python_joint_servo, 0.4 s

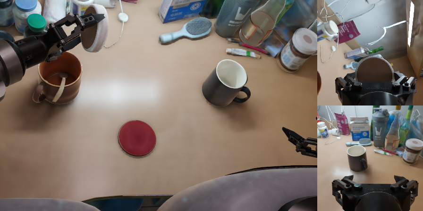R joints -121 73 70 136 21 -31 -36, 300 -334 152, 79 22 -57, 26 -96 -1, 102. L joints 57 -4 15 -114 -133 10 23, 458 152 247, 60 -78 -19, -14 -33 93, 93. Camera -3 212 828, 43 -26 -86, -10 -96 25
right.servo_j([-2.117, 1.281, 1.229, 2.368, 0.361, -0.546, -0.636])
right.gripper.move(0.102)
left.servo_j([1.004, -0.077, 0.259, -1.992, -2.326, 0.173, 0.396])
left.gripper.move(0.093)

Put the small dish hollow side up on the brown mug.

left.servo_j([0.662, -0.264, 0.643, -1.961, -2.518, 0.122, 0.410])
left.gripper.move(0.080)
